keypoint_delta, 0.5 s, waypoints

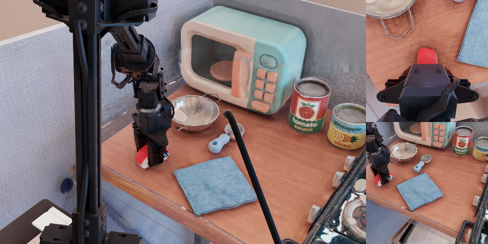R -56 512 599, -1 100 0, 56 0 -83, 27. Camera 531, 0 60 80, 100 0 0

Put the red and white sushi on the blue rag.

R510461491515500478485499522
